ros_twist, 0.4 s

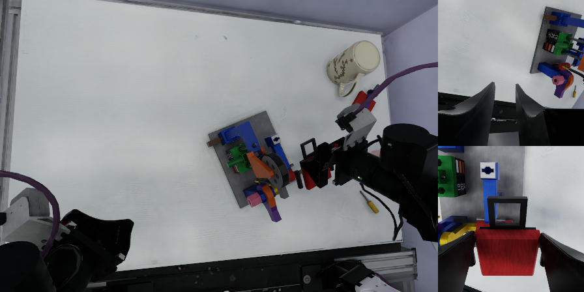R 333 -158 184, 48 26 -84, 40 -91 -6, 72. L 216 261 229, 58 -22 -79, 47 -70 54, 23. Camera 297 199 700, 12 -23 -97, -2 -97 23

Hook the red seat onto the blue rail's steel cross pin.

right_twist: {linear: {x: 0.000, y: 0.043, z: -0.042}, angular: {x: -0.02, y: -0.01, z: -0.16}}
right_gripper: {position: 0.032}
left_twist: {linear: {x: 0.000, y: 0.000, z: 0.000}, angular: {x: 0.00, y: 0.00, z: 0.00}}
left_gripper: {position: 0.023}
